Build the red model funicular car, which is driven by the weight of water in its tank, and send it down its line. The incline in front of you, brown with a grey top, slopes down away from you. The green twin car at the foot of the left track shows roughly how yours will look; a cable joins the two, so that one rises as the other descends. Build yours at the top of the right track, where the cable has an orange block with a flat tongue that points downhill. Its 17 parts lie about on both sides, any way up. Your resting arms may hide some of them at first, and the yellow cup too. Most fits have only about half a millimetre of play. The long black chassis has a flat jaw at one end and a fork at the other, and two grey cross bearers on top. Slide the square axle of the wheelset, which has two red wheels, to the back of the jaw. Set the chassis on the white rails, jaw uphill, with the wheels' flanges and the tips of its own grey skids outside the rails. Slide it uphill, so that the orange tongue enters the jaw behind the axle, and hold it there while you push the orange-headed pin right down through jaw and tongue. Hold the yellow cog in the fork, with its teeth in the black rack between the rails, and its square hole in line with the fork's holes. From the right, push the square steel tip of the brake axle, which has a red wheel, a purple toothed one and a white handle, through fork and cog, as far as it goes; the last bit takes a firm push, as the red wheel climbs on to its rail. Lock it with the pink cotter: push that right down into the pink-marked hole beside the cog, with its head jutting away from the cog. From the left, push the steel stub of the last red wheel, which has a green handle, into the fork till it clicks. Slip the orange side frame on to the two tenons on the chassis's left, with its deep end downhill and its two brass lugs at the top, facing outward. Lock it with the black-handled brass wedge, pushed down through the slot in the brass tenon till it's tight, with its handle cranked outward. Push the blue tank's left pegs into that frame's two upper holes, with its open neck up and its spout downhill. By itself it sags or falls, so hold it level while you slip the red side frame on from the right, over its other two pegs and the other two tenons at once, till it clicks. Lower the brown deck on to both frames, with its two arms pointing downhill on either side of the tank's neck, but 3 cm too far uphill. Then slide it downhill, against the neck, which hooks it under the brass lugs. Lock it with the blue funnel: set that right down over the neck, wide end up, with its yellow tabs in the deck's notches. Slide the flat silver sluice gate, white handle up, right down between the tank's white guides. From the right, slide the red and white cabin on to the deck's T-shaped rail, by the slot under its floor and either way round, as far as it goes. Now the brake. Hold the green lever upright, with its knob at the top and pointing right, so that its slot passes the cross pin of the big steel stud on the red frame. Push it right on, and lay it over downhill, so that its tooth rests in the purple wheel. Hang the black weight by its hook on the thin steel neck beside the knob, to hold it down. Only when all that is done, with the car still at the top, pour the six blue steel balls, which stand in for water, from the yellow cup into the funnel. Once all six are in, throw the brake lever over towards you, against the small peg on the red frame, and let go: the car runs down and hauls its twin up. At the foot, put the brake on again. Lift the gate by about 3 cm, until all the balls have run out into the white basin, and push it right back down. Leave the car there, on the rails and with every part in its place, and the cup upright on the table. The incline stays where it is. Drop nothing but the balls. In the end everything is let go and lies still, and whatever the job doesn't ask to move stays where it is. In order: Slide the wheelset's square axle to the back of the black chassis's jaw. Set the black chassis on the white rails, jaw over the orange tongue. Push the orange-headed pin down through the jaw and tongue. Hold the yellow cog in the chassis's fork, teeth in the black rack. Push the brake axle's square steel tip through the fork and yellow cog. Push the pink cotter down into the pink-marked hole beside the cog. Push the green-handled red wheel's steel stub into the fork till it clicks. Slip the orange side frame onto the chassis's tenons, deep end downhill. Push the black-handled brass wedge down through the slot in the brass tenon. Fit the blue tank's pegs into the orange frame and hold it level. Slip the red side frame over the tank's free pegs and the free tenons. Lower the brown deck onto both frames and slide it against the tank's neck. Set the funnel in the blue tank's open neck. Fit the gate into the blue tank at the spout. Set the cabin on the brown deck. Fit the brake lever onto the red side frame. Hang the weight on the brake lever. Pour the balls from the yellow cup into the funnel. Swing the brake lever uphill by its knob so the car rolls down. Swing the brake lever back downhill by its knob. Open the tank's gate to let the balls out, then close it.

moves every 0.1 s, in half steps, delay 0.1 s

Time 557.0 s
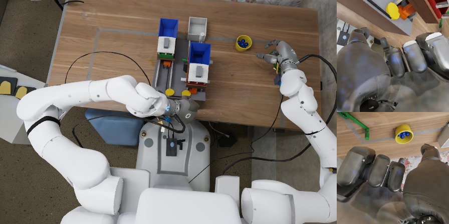C578 R602710354468589532423495437043e629665221 L509708293493582558598517488028e401657280

R543534526493512491495
R555542531493514489500
R532528521495510492500
R532530521493510493500
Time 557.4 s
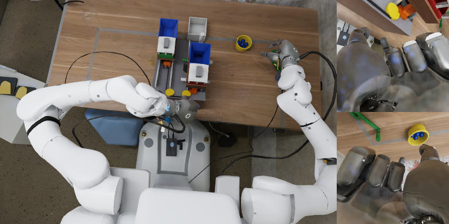C578 R610717359476592530418497444037e627667228 L509708293493582558598517488028e401657280

R541536526493512491500
R551544529493514489500
R530530519495508494500
R530532519493510495500
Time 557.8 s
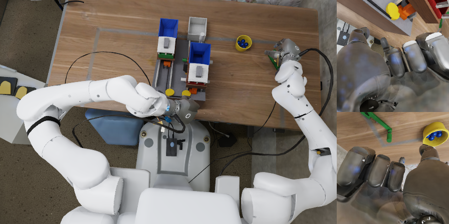C578 R619723363485595528413501450037e625670235 L509708293493582558598517488028e401657280

R542540524493512491500
R549550528491514489500
R532534519495510492500
R528534517495508494500
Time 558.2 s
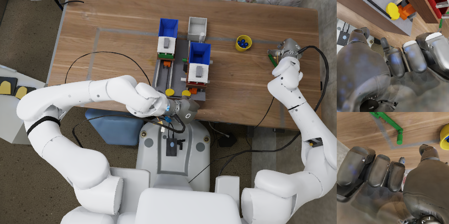C578 R627731367492597525410504458037e621672242 L509708293493582558598517488028e401657280

R536544523495510492500
R542552522493512491500
R528538515495508494500
R517532510498504496500
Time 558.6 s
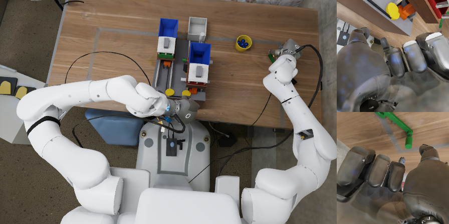C578 R633739371499598522407507464037e617675248 L509708293493582558598517488028e401657280

R511534509
R505538506498502498500
R504532504
R502524504
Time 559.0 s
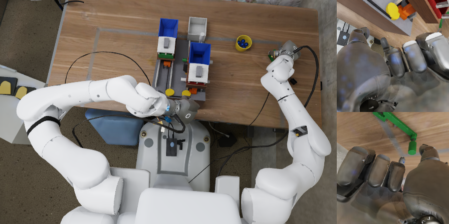C578 R636745372501598521406508466037e614677251 L509708293493582558598517488028e401657280

R504518504
R502516502500500498500
R502518502
R500518502498502498500
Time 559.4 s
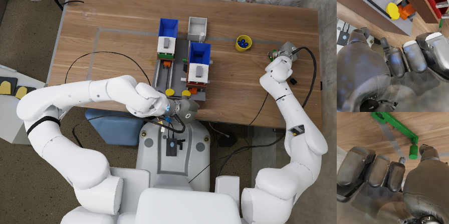C578 R637749373501598521406508466037e612679252 L509708293493582558598517488028e401657280

R502518502
R498510504
R500502502
hold
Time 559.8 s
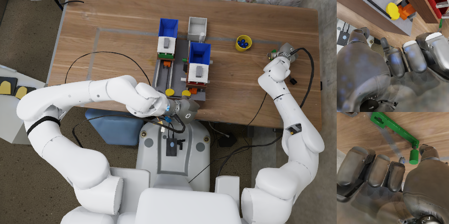C578 R637751372502598520406508467037e611680253 L509708293493582558598517488028e401657280

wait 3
R499514506
R497524510502498500500
R497526506
R500524504
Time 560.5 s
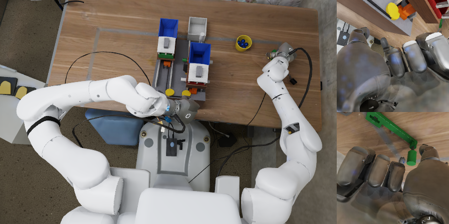C578 R637753374502598521406509466037e610681254 L509708293493582558598517488028e401657280

R500520504
R498518504
R498514504
R498512504500498500500
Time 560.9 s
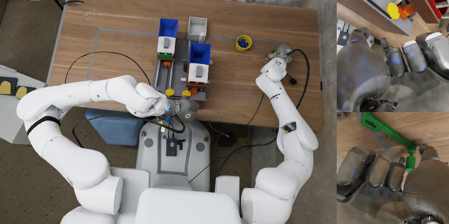C578 R637757375502598521406509466037e608682255 L509708293493582558598517488028e401657280

R500512504
R500512504
R500510502
R498504502
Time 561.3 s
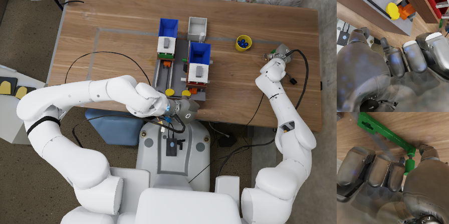C578 R637759376502598521407509466037e607682256 L509708293493582558598517488028e401657280

hold
hold
hold
R500502500500500500464
R500502500500500500464
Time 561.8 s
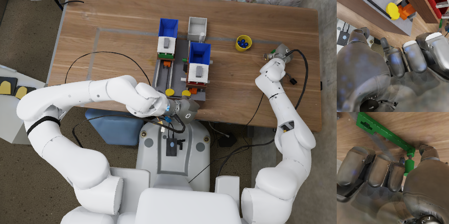C578 R637759376502598521407509466024e606683256 L509708293493582558598517488028e401657280

R500502500500500500493
R498502498500500500493
R498500498500500500493
R498486500
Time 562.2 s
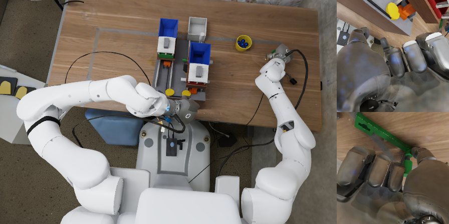C578 R637759376502598521407509466011e607682256 L509708293493582558598517488028e401657280

R500472500
R502460500
R500456502
R500472504
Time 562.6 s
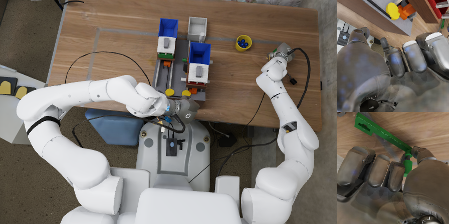C578 R636755375502598520407509466011e608681255 L509708293493582558598517488028e401657280

R500486504
hold
hold
hold
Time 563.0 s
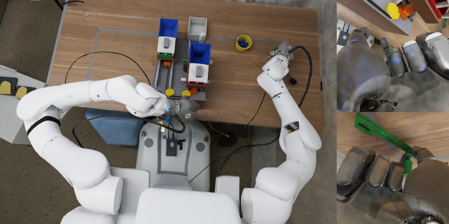C578 R636752376502598521407509465011e610680254 L509708293493582558598517488028e401657280

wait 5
R477486488507494511493
R452472478514488523493
R464478483512490517493
R458480484514488517493
R446474479516486523493
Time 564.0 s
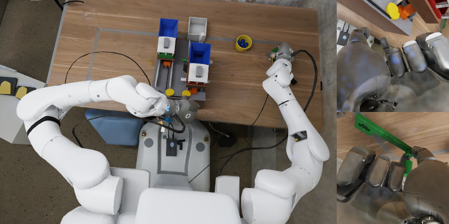C578 R630748373489595528408501460011e615680246 L509708293493582558598517488028e401657280

R466480481512490517493
R466478479512490517493
R452470476516488523493
R464478483513490515493
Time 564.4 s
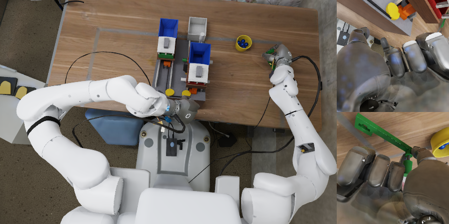C578 R621743369473590535412493452011e619680235 L509708293493582558598517488028e401657280

R466482479512490517493
R452474476516488523493
R466480483511492515493
R466484479512490517493
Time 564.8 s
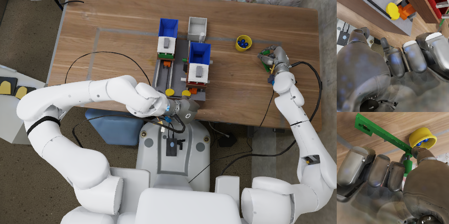C578 R612738366459582541418487445011e621680226 L509708293493582558598517488028e401657280

R454472476516486525493
R468480481512492517493
R468484479509492515493
R450472479516488523493
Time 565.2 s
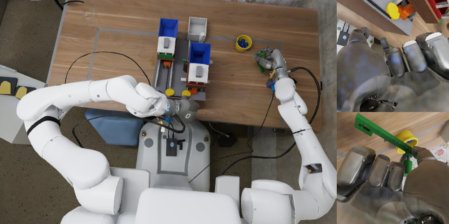C578 R605733362446572544424482438011e622680219 L509708293493582558598517488028e401657280

R462482481512490517493
R466486479512490517493
R454472478516488525493
R466484481512492517493
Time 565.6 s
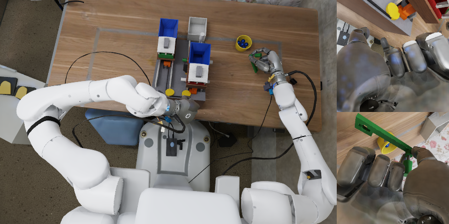C578 R595727359433559546433479429011e621682214 L509708293493582558598517488028e401657280

R468488481510492517493
R454472478516488523493
R466482483512492517493
R468486483510492517493
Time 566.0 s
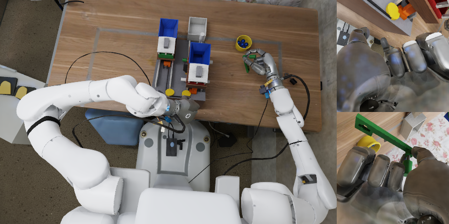C578 R587722355423545545441477422011e618686210 L509708293493582558598517488028e401657280

R454474478514488525493
R464482483512490519493
R464488483512490517493
R452476480516488523493
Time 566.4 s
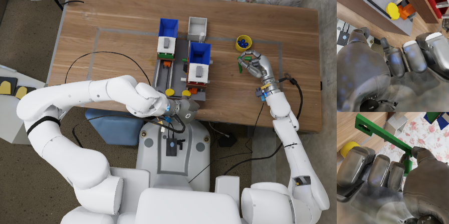C578 R579718352415531543450477417011e615690209 L509708293493582558598517488028e401657280

R460482486512490517493
R462484485510490519493
R454470480516488525493
R460482484512492517493
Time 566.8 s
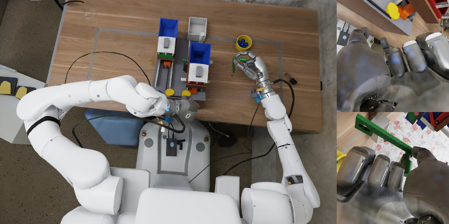C578 R571713348408514538460479411011e610694209 L509708293493582558598517488028e401657280

R462486485510492517493
R454472482514488523493
R458482486512490517493
R467486489509492515493
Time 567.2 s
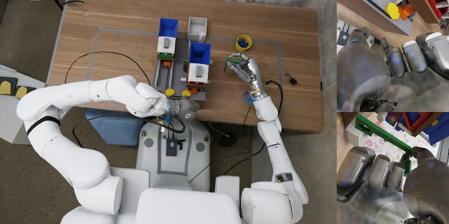C578 R563708344405499531469483406011e605699211 L509708293493582558598517488028e401657280

R469482489512492517493
R465482487511490515493
R471488491507492511493
R478490496505496510493
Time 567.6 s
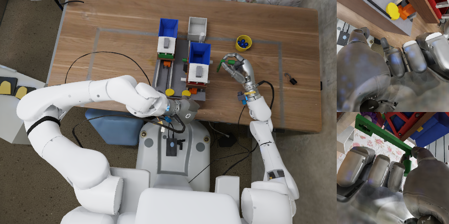C578 R557705342404488525477487404011e600703214 L509708293493582558598517488028e401657280

R478494498503498506493
R480496498502498504493
R484496498502498504493
R484496498
